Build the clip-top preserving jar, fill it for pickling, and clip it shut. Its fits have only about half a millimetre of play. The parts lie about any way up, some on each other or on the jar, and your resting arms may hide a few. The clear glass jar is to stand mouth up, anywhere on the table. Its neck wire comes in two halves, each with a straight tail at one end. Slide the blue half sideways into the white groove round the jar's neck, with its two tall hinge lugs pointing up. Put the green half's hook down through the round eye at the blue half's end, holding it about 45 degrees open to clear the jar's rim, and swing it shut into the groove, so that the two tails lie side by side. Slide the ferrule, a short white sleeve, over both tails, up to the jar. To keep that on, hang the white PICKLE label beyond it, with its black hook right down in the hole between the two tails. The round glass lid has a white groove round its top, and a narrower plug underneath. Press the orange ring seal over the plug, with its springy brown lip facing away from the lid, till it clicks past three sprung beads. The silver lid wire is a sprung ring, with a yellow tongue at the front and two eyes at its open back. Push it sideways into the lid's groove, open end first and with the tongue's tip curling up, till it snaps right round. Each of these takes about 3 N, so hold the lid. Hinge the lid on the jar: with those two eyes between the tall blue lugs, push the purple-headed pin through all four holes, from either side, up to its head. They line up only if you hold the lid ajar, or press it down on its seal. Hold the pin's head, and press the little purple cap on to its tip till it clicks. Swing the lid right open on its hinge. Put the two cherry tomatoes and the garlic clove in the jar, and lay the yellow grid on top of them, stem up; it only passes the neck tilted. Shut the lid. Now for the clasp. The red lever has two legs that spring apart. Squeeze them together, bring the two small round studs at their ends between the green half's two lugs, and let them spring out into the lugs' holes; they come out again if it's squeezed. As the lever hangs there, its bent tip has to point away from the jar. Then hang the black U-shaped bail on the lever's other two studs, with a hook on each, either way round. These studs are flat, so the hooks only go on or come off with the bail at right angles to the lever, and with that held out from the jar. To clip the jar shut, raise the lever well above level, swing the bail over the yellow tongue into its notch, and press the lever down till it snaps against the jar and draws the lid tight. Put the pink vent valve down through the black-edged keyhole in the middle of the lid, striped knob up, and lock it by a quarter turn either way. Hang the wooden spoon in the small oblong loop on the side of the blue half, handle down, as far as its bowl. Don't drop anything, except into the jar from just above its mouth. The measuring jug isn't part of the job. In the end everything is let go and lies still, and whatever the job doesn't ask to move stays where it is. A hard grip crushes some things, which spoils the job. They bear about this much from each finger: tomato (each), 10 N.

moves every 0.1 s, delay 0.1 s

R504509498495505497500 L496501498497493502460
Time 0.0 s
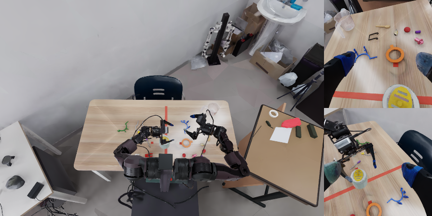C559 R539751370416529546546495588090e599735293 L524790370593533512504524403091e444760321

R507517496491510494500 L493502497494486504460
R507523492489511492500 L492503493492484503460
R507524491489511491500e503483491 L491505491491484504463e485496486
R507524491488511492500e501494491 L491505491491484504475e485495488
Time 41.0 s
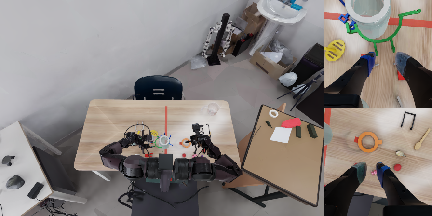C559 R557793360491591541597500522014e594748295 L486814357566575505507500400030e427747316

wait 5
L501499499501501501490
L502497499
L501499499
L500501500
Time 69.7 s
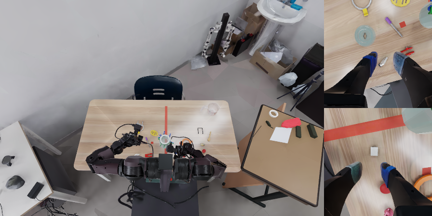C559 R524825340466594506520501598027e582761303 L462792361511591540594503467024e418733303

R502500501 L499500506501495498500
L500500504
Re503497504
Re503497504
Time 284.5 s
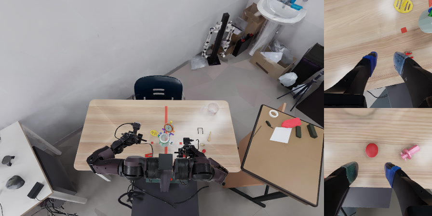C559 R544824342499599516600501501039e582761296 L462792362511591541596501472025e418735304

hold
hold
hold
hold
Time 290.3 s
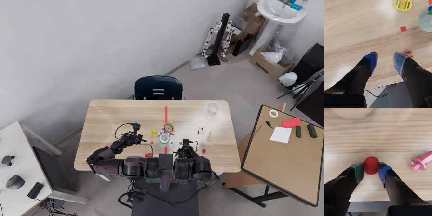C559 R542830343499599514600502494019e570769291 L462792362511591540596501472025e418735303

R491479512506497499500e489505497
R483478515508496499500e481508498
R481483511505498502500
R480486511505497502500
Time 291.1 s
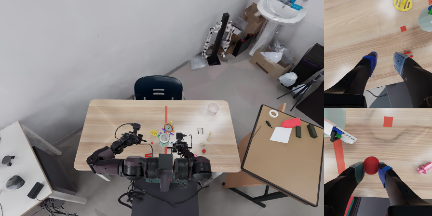C559 R531818353499596528600501502019e560772293 L462792362511591540596501472025e418735303

R478485517507497501500
R477487517506497501500e478504508
R475487520507496499500e475503509
R468485522508496501500
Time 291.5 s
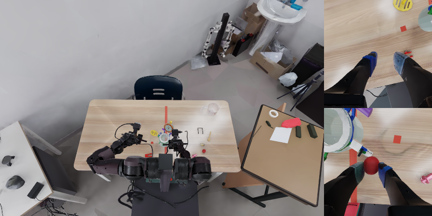C559 R521812360497593537600501506019e554773296 L462792362511591540596501472025e418735303

R479490515506497500500
R481493514506497500500 Le501505498
R481495516507497500500 Le501505497
R480494516507496500500 L501502498
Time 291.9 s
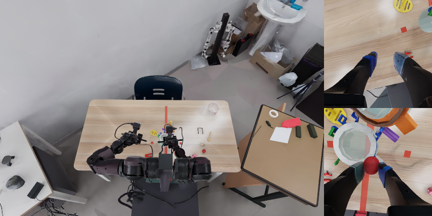C559 R513809366494589545599501511019e548774300 L462791363511590541596501472025e418736303

R484495513505497499500 L501502498
R488496510504498499500
R492501507
R496506504
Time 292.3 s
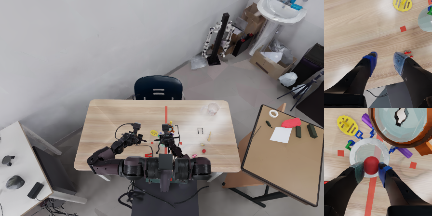C559 R508808370493587549599500514019e546773302 L462792362512591540596500472025e419736303

R498508502
R497507501
R497507501
R497507501e502499504
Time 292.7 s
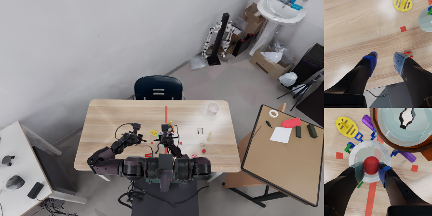C559 R508811371494586550599499514019e545773303 L462792362511591540596501472025e419736303

R498506501e503499504
R500503502
R502501502
hold
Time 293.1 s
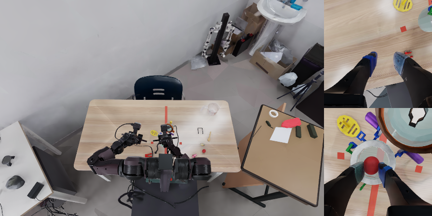C559 R507813370493587549599500515019e545773303 L462792362511591541596501472025e419736303

hold
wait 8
R500500500500500500510
R500500500500500500510
R500500500500500500507
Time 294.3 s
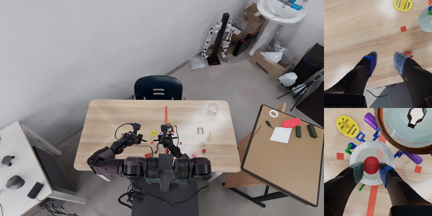C559 R507813371493587550599499514027e545773303 L462792362511591541596501472025e419736303

hold
hold
hold
hold
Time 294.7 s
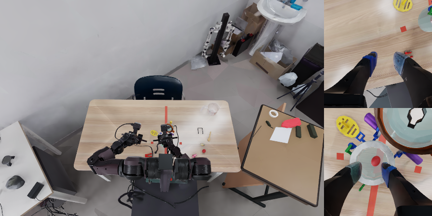C559 R507813371493587550599499514029e545773304 L462792362511591541596501472025e419736303

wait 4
R500496500
R500491500
R500482500
R500474502
R500481502500504501510
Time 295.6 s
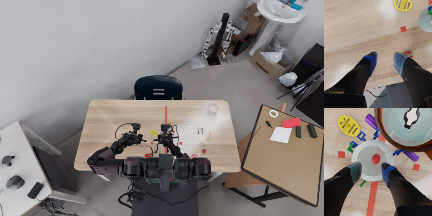C559 R507808370493587548599499515029e545773305 L462792362511591541596501472025e419736303

R500491502498508502510
R513502496496509502506
R526505494496510502500
R536509491495510501500
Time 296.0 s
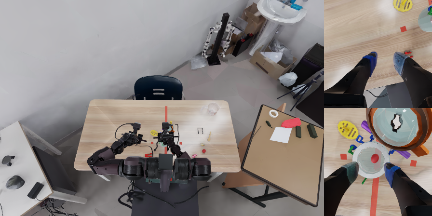C559 R512806370497588547600501503038e546773304 L462792362511591541596501472025e419736303

R537511488494509501500
R537510488495509501500e509502480
R536510488496509500500e505502479
R536511487495510501500
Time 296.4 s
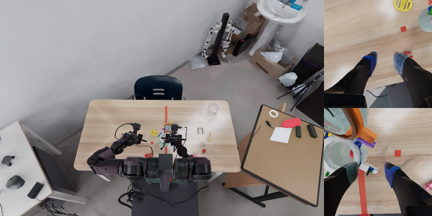C559 R525810366501591541600503491038e551773299 L462792362511591541596501472025e419736303

R537510488495510501500
R537509489496509501500
R536509489496508501500
R537510488495509500500e504499486
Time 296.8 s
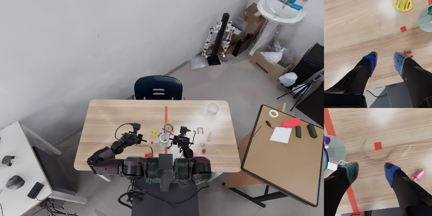C559 R539814362504594534597504478038e555773294 L462792362511591541596501472025e419736303

R537509489496509500500e502499488
R536510488496510501500
R535510488495509501500
R538510489495509500500
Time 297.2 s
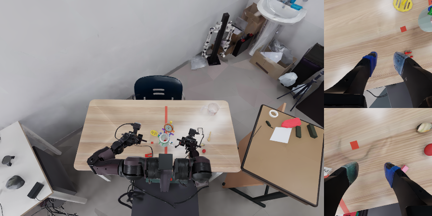C559 R553817359507595529594503466038e558773290 L462792362511591541596501472025e419736303

R537510488495509500500
R537511487495509500500
R535510488495508501500e503499497
R524507491497506500500e499500498
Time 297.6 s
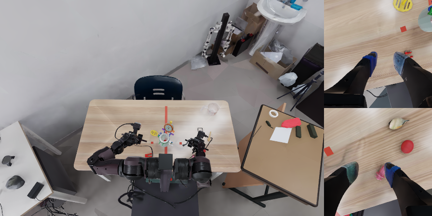C559 R567821355510597522590501455038e561772289 L462792362511591541596501472025e419736303

R518505493498505501500
R515506492497504501500
R517506492497504500500
R514505494498504500500
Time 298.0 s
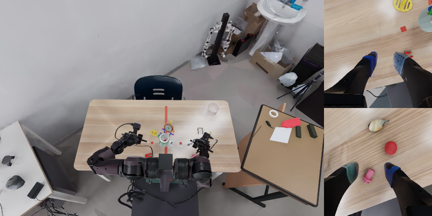C559 R573822353510598519586501450038e562772289 L462792362511591541596501472025e419736303

R511504495498503500500
R510503496
R509502497499502500500
R509502497
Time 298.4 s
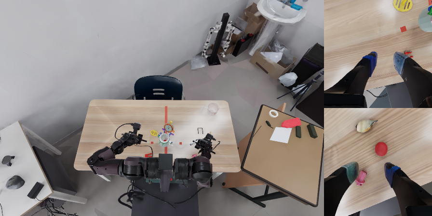C559 R577824351511598517585500447038e563771289 L462792362511591541596501472025e419736303

R508502497499502501500
R508502497
R505501498
R502500499
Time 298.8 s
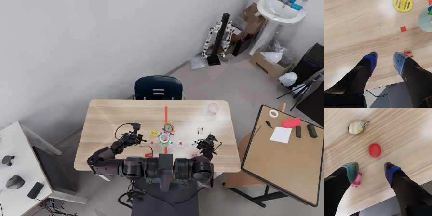C559 R579824350510598515584500445038e563771289 L462792362511591541596501472025e419736303

hold
hold
R502508501500499500500
R503515501499498500500
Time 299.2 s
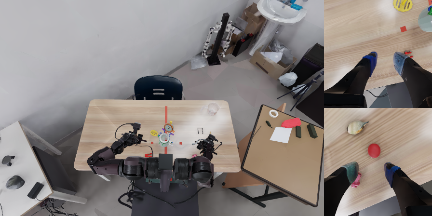C559 R580825351511598516584500446038e564771289 L462792362511591541596501472025e419736303

R501512500
R499510501500498501500
R499511503500497501500
R499512501
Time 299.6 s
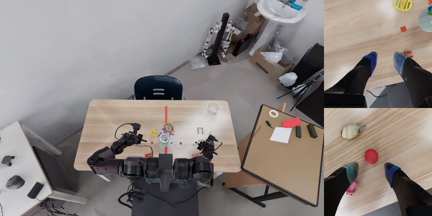C559 R581830351510598515585499448038e564771291 L462792362511591541596501472025e419736303

R499508501500498500500
R499507501
R498508501
R498509501
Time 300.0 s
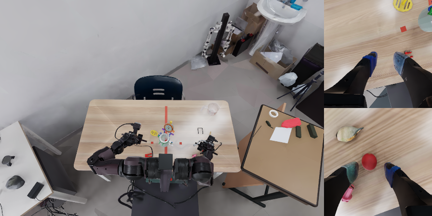C559 R582833351511598515586498449038e563771292 L462792362511591541596501472025e419736303

R497508502
R496505501
R495503500
R496501500500499501495
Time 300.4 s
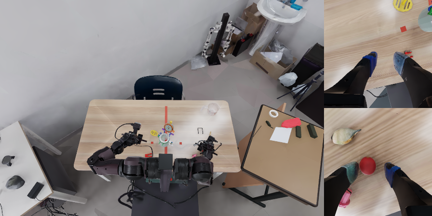C559 R582835352511598515586498449038e563771292 L462792362511591541596501472025e419736303

R496501500499499501495
R496501500499499501495
R497501500500500501495
R498501500500500501495
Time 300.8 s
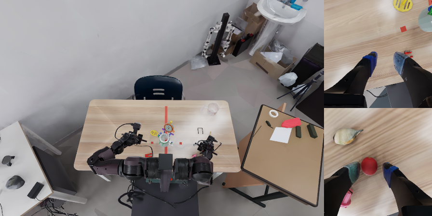C559 R582835352511598515586498450031e563772293 L462792362511591541596501472025e419736303

R498501499500500501495
hold
hold
hold
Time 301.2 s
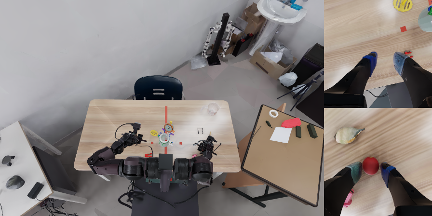C559 R581835352510598515586499450027e563772293 L462792362511591541596501472025e419736303

hold
hold
R500500500500500500495
R500500500500500500495
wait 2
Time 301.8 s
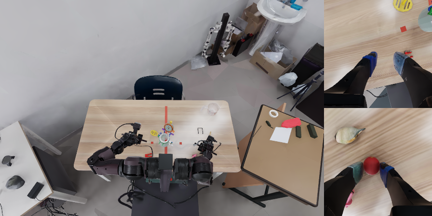C559 R581835352510598515586499450023e563772293 L462792362511591541596501472025e419736303

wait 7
R500500500500500500495
R500500500500500500495
R500500500500500500495
hold
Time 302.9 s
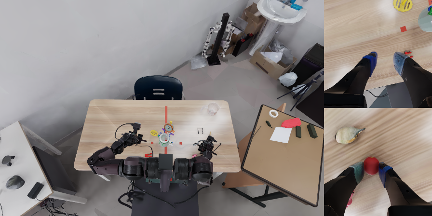C559 R581835352510598515586499450019e563772293 L462792362511591541596501472025e419736303

hold
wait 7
R497485500
R493471500
R497476502
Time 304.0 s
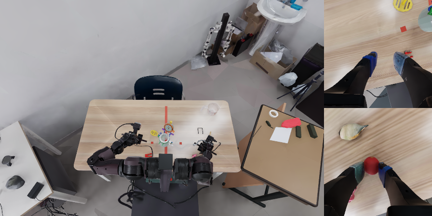C559 R578830352508599515586501450019e563772292 L462792362511591541596501472025e419736303

R489485504504495498500
R477486504506490497500
R471486506506489498500
R468489506506489499500
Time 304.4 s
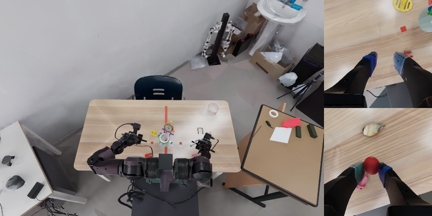C559 R571824355508597523591502459019e562772289 L462792362511591541596501472025e419736303

R467490507507489499500
R464491508507489499500
R464491508507489499500
R463490508507488499500
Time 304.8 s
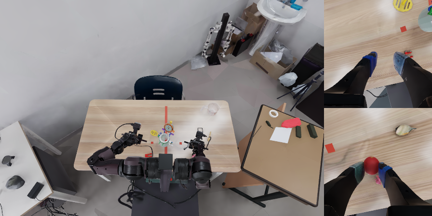C559 R558820358505594533596504473019e559772287 L462792362511591541596501472025e419736303

R463490508507488500500
R464490508507488500500e501500501
R464490509507489499500e502500503
R465490509508488498500
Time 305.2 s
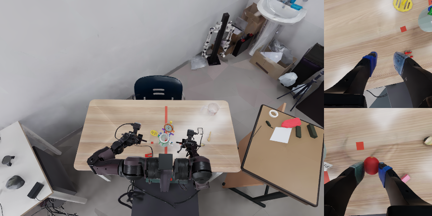C559 R543817361499591541599506489019e556773287 L462792362511591541596501472025e419736303

R466488511509488498500
R464488511508489499500
R462487511508488500500
R463487511508488500500e500501513
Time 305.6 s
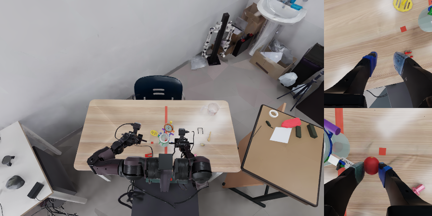C559 R530813365493586550600505505019e555773289 L462792362511591541596501472025e419736303

R464488511508488499500e502501515
R465489511508488498500
R469493509508489498500
R472495508507491499500
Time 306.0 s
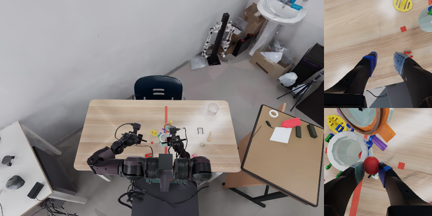C559 R516808368485580557598503521019e554773293 L462792362511591541596501472025e419736303

R477497506505492499500e501500513
R481497506505493499500e504499514 Le501505498
R489498505504495499500 Le501505498
R496505503502498498500
